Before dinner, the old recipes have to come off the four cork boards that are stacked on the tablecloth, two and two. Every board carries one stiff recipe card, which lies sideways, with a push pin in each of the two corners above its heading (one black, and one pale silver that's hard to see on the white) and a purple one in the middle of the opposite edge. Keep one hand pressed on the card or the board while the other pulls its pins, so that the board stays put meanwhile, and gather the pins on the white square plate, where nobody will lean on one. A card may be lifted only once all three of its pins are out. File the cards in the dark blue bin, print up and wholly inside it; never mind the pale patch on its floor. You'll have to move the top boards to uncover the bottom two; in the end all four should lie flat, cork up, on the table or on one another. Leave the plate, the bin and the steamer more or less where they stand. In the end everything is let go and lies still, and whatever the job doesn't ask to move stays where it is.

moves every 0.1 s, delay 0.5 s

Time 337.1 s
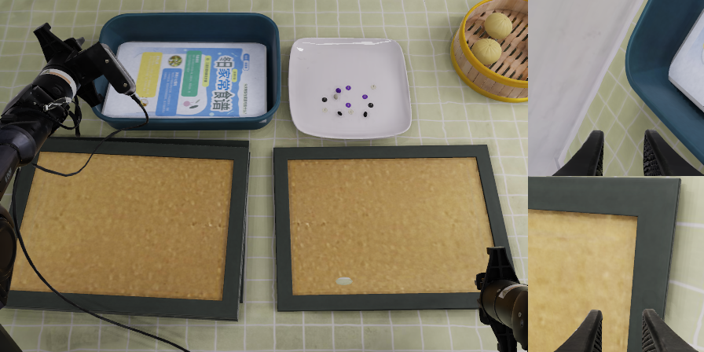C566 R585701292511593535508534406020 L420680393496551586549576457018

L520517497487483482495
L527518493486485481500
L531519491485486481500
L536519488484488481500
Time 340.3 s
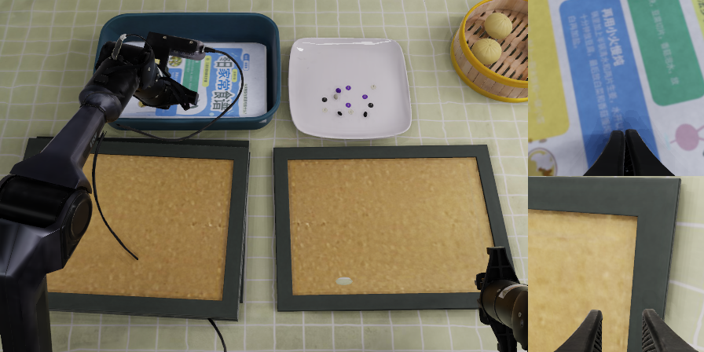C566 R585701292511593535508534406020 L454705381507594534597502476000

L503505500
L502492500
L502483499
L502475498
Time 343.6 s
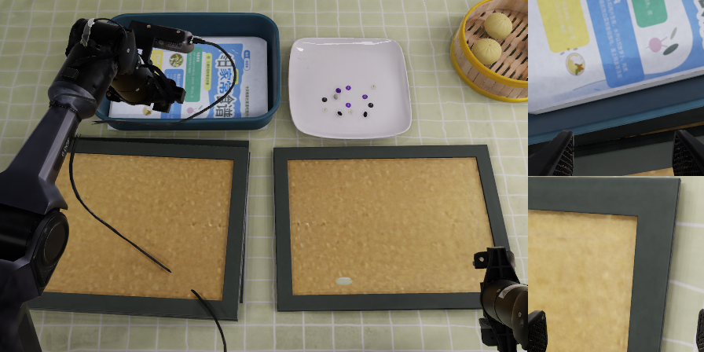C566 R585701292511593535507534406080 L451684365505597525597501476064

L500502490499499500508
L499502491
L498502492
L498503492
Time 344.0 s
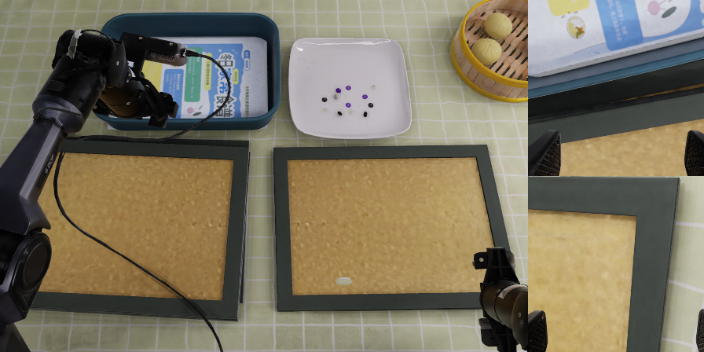C566 R585701292511593535507534406080 L449682358505597523597501475071

L498502492499499500500
L499503495
L500504498
L500504499
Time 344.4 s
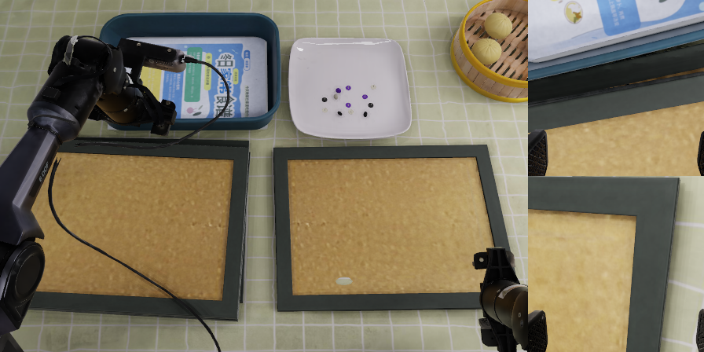C566 R585701292511593535507534406080 L449681354505597522597501475079

L500505499
L500505499
L500505499
L500504499
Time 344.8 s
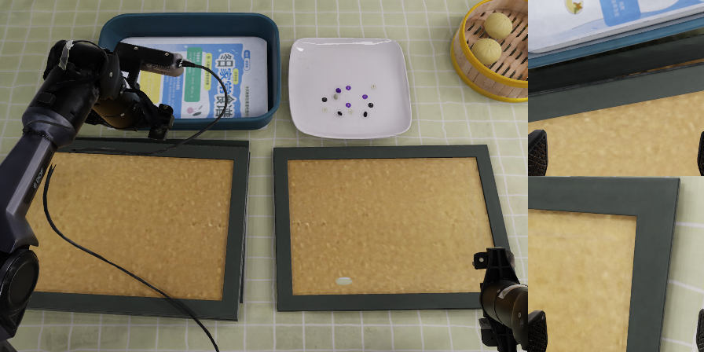C566 R585701292511593535508534406080 L449681353505597522597501475079

L500503500
L500502501
hold
hold
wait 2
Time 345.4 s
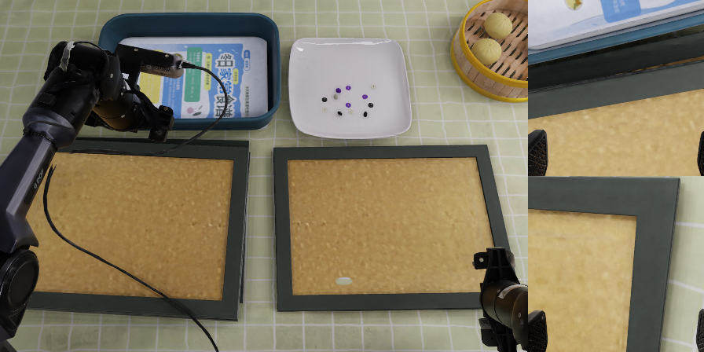C566 R585701292511593535508534406080 L449681352504598521597501476079

hold
hold
hold
hold
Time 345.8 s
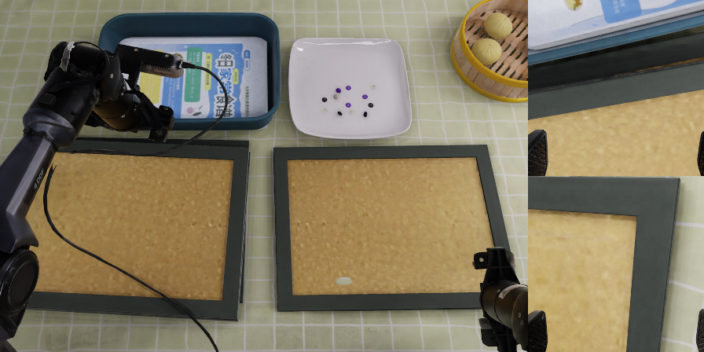C566 R585701292511593535508534406080 L449681353504598522597501476079

hold
hold
hold
hold
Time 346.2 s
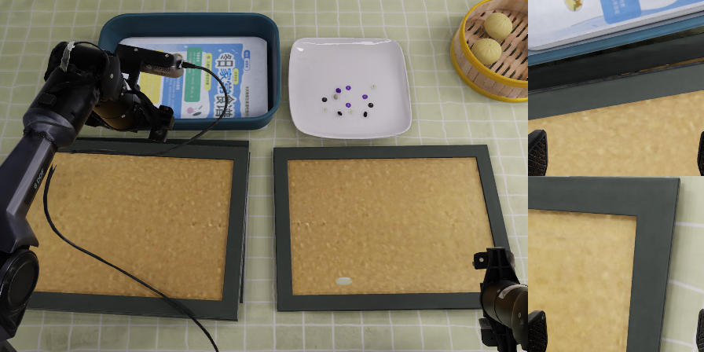C566 R585701292511593535508534406080 L449681353504598522597501476079

hold
hold
hold
hold
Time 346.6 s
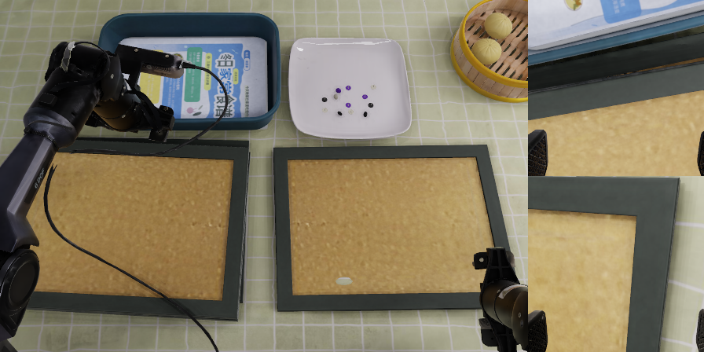C566 R585701292511593535508534406080 L449682353504598521597501476079

done
